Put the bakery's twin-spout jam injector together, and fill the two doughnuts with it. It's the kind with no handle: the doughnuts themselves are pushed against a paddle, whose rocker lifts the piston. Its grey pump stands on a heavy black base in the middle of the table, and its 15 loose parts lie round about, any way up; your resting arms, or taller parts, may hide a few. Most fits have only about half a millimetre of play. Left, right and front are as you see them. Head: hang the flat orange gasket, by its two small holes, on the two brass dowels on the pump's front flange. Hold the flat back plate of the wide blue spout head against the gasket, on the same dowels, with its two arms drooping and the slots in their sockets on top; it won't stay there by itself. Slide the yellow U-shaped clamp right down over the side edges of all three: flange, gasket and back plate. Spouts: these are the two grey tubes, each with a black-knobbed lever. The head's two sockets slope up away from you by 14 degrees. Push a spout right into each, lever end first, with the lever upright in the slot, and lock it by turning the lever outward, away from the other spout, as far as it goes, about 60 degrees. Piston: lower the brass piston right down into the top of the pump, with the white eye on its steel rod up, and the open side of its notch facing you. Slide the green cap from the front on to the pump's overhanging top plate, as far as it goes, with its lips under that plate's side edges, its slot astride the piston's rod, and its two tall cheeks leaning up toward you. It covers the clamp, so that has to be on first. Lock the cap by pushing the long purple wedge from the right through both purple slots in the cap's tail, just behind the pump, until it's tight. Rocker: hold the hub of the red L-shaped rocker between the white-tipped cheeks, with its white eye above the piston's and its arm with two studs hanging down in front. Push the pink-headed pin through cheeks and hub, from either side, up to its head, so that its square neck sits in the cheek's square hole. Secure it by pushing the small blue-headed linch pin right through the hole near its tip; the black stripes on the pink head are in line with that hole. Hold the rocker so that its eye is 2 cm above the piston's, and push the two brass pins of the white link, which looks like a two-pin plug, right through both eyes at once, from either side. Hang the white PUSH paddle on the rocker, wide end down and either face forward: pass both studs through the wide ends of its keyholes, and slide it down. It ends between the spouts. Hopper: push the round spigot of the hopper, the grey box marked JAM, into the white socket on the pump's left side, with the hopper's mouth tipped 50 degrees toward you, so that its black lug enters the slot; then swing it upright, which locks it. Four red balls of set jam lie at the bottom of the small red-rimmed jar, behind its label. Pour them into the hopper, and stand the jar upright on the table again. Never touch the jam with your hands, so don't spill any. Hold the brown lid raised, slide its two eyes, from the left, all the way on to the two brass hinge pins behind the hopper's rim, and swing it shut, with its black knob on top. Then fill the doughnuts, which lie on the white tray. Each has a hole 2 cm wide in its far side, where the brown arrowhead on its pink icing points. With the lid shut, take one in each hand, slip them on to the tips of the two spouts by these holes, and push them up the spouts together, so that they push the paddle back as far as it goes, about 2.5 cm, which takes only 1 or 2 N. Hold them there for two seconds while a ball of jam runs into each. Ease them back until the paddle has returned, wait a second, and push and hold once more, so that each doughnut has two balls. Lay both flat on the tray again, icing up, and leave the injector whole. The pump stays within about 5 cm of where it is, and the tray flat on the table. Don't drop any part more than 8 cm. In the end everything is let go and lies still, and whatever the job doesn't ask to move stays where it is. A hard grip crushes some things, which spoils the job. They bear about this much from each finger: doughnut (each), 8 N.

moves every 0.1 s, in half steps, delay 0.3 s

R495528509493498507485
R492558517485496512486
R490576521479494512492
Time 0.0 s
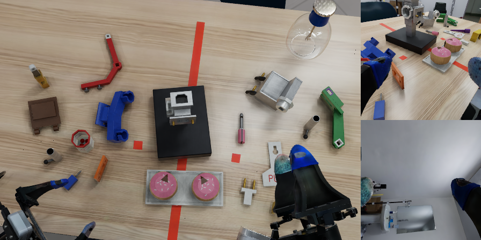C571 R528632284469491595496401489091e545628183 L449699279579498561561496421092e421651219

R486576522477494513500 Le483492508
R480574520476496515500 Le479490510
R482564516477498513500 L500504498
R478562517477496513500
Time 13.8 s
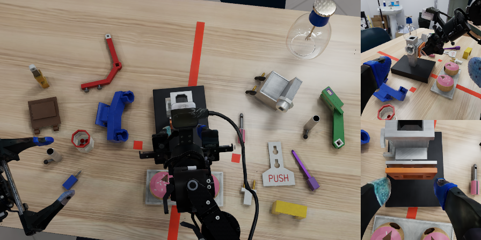C571 R498695315491567573599503510050e530662231 L447673291589492546546502411092e398629235

R499498510
R501498506
R501498506
R501498506
R501498506
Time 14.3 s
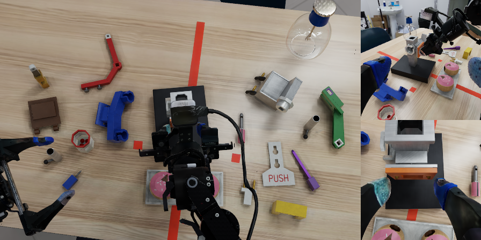C571 R498695316491568573599504509050e529662232 L447673291589492546546502411092e398629235

R501498506
R501498506
R501498506
R501498506
R501498506
R500498504
R501498506
R501498506
R501498506
R500500502
R502500498500502500490
R502500500500502500527
R500500500500500500527
R502500500500500500519
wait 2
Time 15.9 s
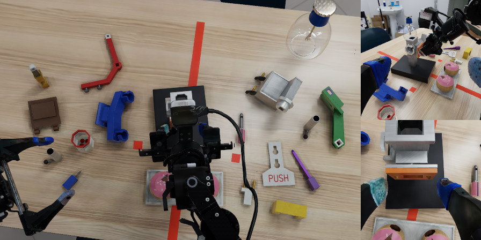C571 R498695316491568573599504509065e529662232 L447673291589492546546502411092e398629235

hold
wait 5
L510524513502498516460
L519550526504494532460
L526554531506492536474
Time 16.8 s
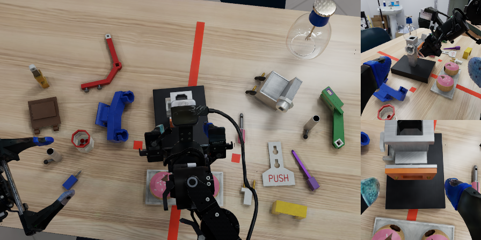C571 R498695316491568573600504509076e529662232 L447673291589492546546502411092e399629236

L528552531506492534494
L528552531504494534500
L526550531504492534500
L526548529504492534500
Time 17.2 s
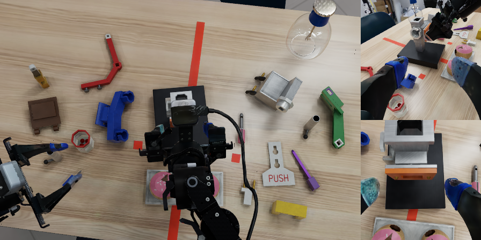C571 R498695316491568573600504509076e529662232 L449683296586511549548515413053e399631236

L525548527504492534500
L525544527504492534500
L525542527504492532500
R500482482500500500514 L523538528504490532500
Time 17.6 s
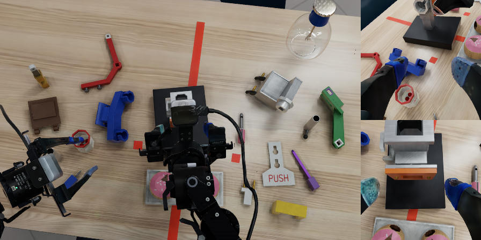C571 R498695316491568573600504509076e529662232 L452693302577532555547530417052e402635236

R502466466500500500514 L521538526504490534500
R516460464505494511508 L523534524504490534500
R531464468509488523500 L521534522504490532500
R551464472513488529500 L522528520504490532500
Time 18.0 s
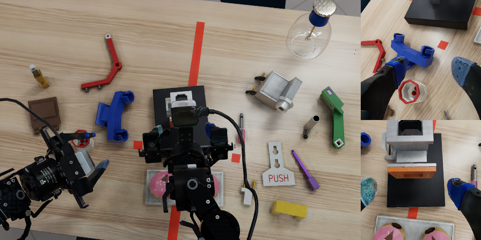C571 R498693314491567573600504509085e530662230 L454702307562550560543543421052e405641237

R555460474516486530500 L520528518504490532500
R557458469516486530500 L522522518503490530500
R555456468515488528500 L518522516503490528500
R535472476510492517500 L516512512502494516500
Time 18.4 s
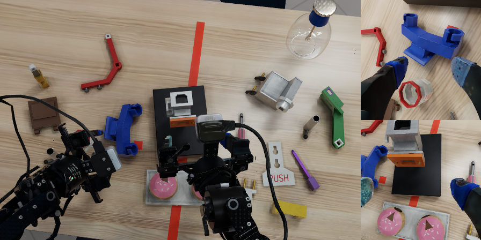C571 R505686307473560576596521517090e540659220 L455709310543563565536555424052e410647238

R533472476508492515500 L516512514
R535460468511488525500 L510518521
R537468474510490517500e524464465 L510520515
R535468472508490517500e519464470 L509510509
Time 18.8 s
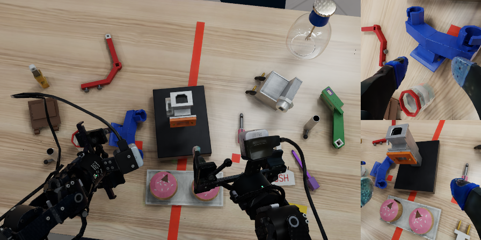C571 R515680302458547578589536527090e551651210 L458712313529567569531561427052e416652240

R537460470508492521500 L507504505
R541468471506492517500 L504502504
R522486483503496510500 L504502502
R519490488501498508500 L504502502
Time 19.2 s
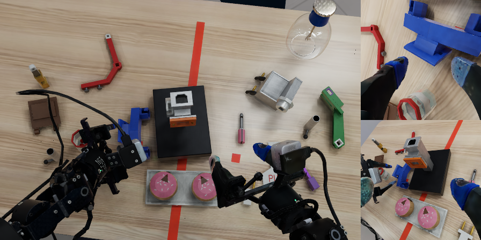C571 R521671296445532577580547537090e556644203 L459714315528567568531561427052e418654242

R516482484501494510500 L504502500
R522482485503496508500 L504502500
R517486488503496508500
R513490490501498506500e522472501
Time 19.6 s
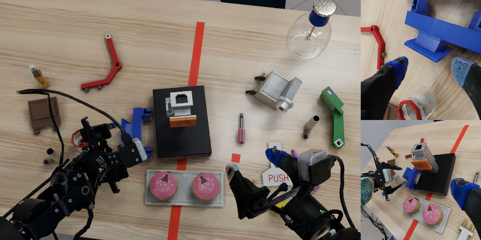C571 R526667293440524576574553541090e559638200 L459715316528567569531561427052e418654242

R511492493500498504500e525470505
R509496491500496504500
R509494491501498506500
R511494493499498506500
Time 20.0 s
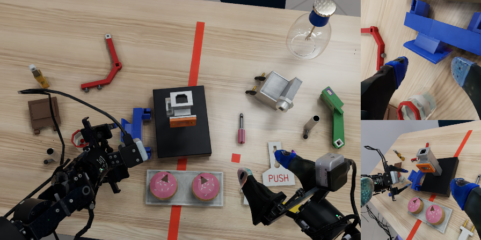C571 R529663291437519575570556544090e562634200 L459715316528567568531561427052e419654242

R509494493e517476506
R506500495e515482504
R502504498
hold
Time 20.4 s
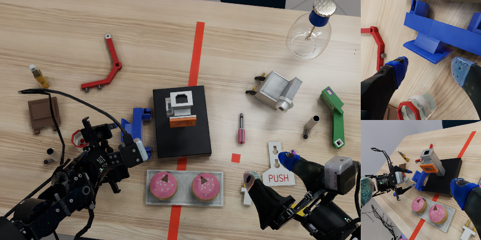C571 R531661289435516574567558546090e564631200 L459715316528567568531561427052e419654242

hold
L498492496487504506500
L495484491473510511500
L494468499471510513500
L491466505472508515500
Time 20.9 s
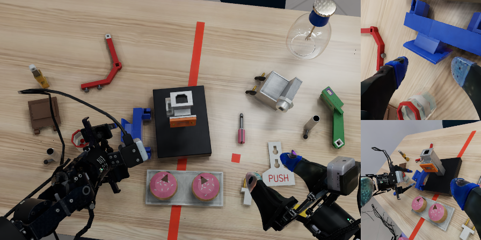C571 R531661289434517574567558546090e566629200 L460715315528570566529559425052e418654243

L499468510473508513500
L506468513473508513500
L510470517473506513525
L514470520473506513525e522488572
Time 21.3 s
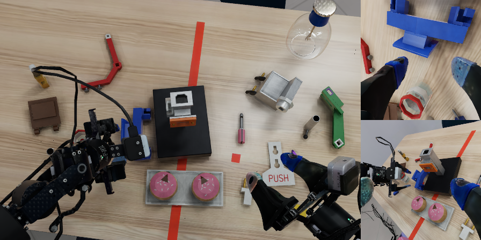C571 R531661289435517574567559546090e566629200 L459713312525586545517541411052e418653248

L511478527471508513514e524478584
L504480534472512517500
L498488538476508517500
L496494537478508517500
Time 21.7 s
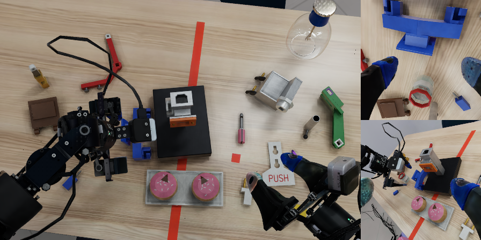C571 R531661289435517574567559546090e566629200 L461709313518596522508521403076e422652259

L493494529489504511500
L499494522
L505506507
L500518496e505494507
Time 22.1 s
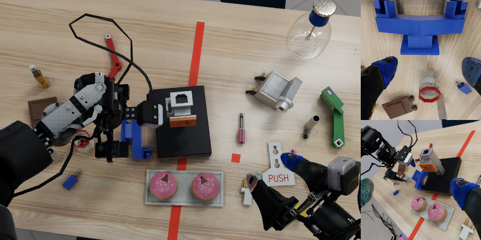C571 R531661289435517574567559546090e566629200 L460709317507600502501502400077e426643275

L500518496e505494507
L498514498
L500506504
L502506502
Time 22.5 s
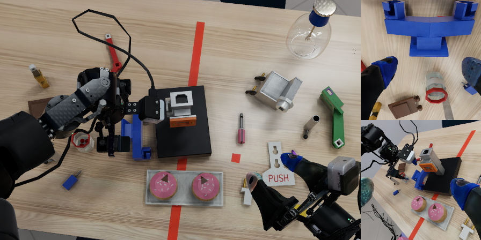C571 R531662289435517574567559546090e566629200 L461711319507600502500502400077e427641278

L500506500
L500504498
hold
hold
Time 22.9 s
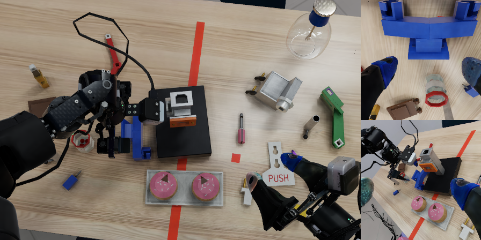C571 R531662289435517574567559546090e566629200 L461712319507600503500503400077e428641279

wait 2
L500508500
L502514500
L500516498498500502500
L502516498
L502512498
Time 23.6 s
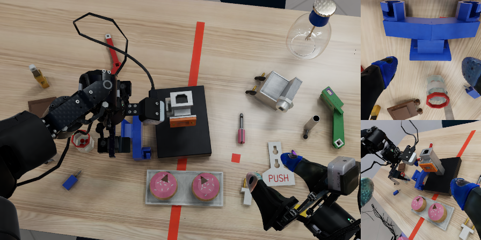C571 R531662289435517574567559546090e566629200 L461713320507600503500503400077e428641279

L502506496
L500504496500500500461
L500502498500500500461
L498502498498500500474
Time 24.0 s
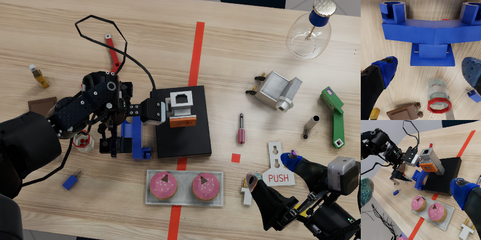C571 R531662289435517574567559546090e566629200 L461715320506600503501503400077e430642279

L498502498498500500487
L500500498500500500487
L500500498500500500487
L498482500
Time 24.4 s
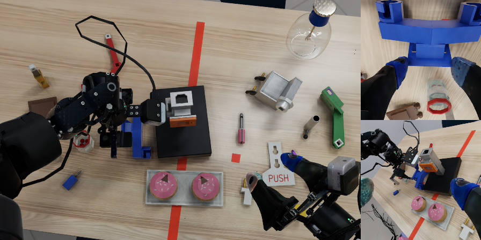C571 R531662289435517574567559546090e566629200 L461715320506600503500503400051e430642279

L500464502
L499452506
L497446510504498500490
L497464510
L499484508
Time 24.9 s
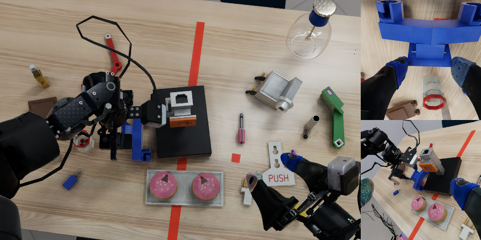C571 R531662289435517574567559546090e566629200 L461712318506600501500501400051e429641279

L499494506
L500494504
L500494504
L500496504
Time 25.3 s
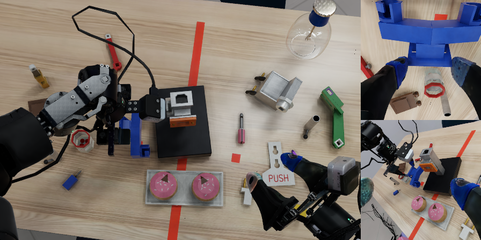C571 R531662289435517574567559546090e566629200 L461707319506600502500502400051e426639279

L500496504
L500498504
hold
hold
hold
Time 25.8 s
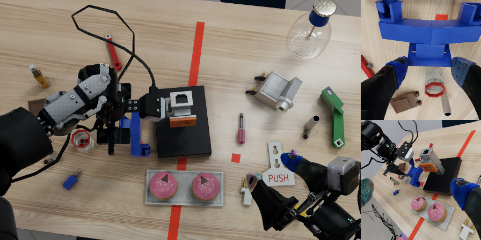C571 R531662289435517574567559546090e566629200 L461707319506600502500502400051e426639279

hold
L495506489509508489490
L489512477520514478490
L478518464517518476490
L473522459514520480490
L476516465512522479490
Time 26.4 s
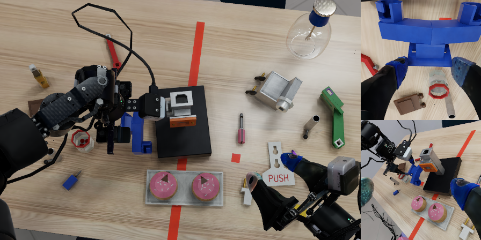C571 R531662289435517574567559546090e566629200 L462706320513599509497509400051e424639278

L476510467510524479490
L468510467506526481490
L470508465504530481490
L466508468502530486490
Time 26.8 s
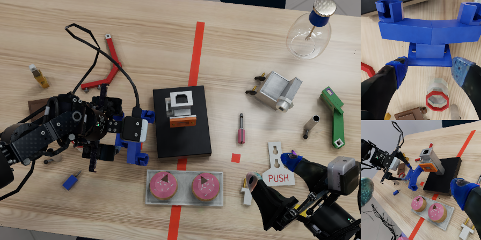C571 R531662289435517574567559546090e566629200 L461708315532593517485523404051e413637269

L463508472501530488490
L465508476497532490490
L467508478495534493490
L474506485495534493490e507506505
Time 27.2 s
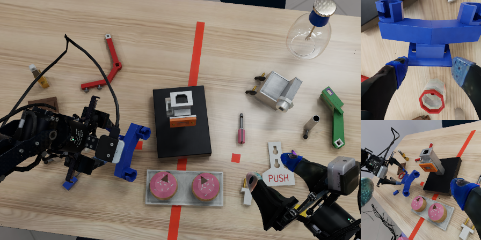C571 R531662289435517574567559546090e566629200 L457709309549587511468529410051e408634265

L476508485492536497490e513514509
L484510482488534499490
L492510479484534502490
L496510484484534504490
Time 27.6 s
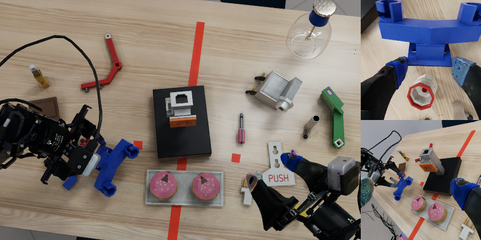C571 R531662289435517574567559546090e566629200 L452710305554584495448529420051e407632266

L503510488485534508490
L512514484485532512490e543524527
L520514484483530514490e547528523
L521510488489516507490
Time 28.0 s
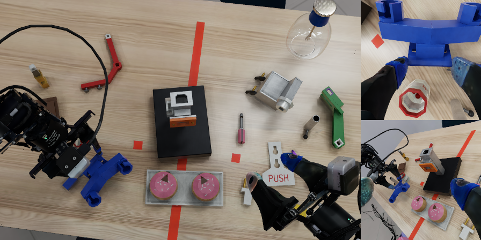C571 R531662289435517574567559546090e566629200 L450713301549583473430519432051e412634271

L517512486493510507490
L509514487493508509490
L507516487493510509490
L509514491494506503490e522524497
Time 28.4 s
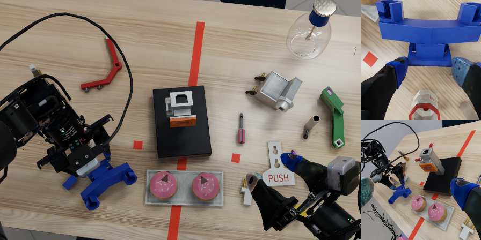C571 R531662289435517574567559546090e566629200 L453715299537584460418509443051e420638276

L506514495e517524492
L505516493
L502514486
L501510492
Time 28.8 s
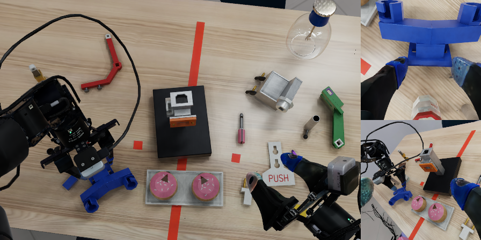C571 R531662289435517574567559546090e566629200 L454718299531585457415504447051e423640277

L499508494
L499506492
L501504492
L501504492
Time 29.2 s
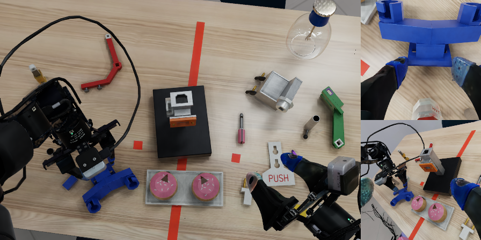C571 R531662289435517574567559546090e566629200 L454720298531584456416503446051e425642276

L501504492
L499504492
L499504494
hold
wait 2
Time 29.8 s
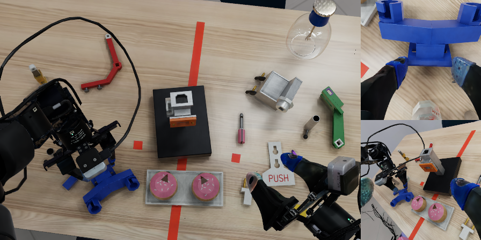C571 R531662289435517574567559546090e566629200 L454720297532584455416503446051e425642276

hold
L500500500500502502516
L500500500500502502516
L500500502500500500512
hold
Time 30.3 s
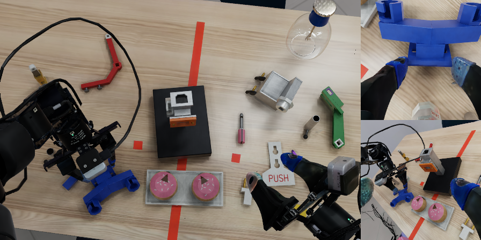C571 R531662289435517574567559546090e566629200 L454720297532583455416503446053e425642276

hold
hold
hold
hold
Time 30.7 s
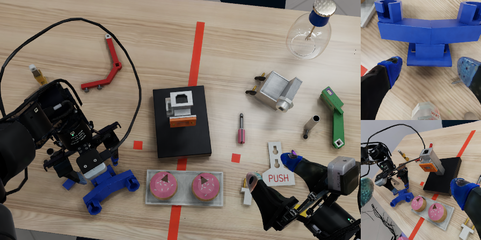C571 R531662289435517574567559546090e566629200 L454721297531584455415503447066e425642276

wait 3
L493478511
L486458522
L482460518501490494500
L481474508501478488500
L483484494496468482500
L484490486496466482500
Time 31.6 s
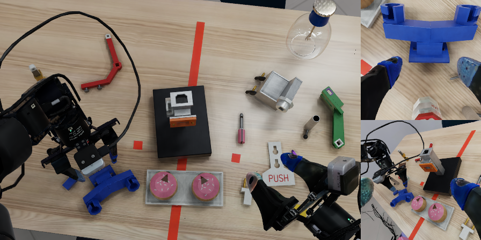C571 R531662289435517574567559546090e566629200 L453716299532583454416503446066e423640276

L486492483496464482486
L488494483494464483486
L492494483492464485492
L498494484492464485500
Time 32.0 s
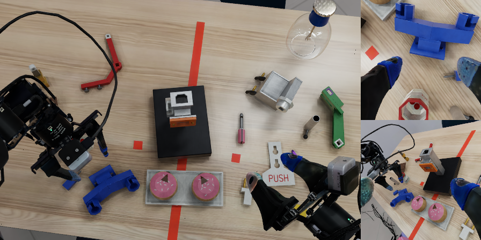C571 R531662289435517574567559546090e566629200 L451712299551577462429512430063e417639272

L502492484492462487500
L502494482491462489500
L502494482490464487500
L502496484489464489500
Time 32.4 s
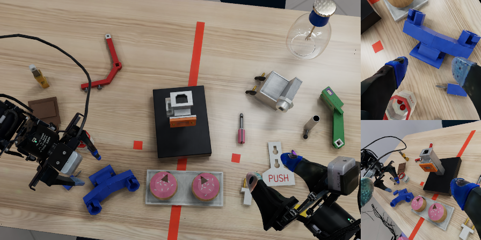C571 R531662289435517574567559546090e566629200 L451711297568569474451516414053e411640264

L504494485487464489500e478486470
L506494485487464489500e479484472
L505496487487464493500
L507496487487464491500
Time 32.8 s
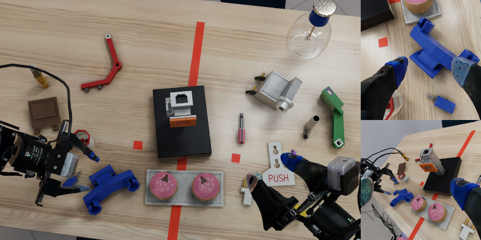C571 R531662289435517574567559546090e566629200 L452709294579560490478514404053e408640256

L509494489485466490500
L507498489483466492500e486486482
L509496493483464492500e486482487
L505496491483466494500
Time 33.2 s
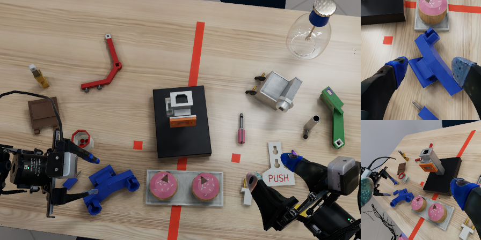C571 R531662289435517574567559546090e566629200 L454709293584554506504506400053e405639251

L505496491483468494500
L505498489481468492500
L503498494481466492500
L501500492481466492500
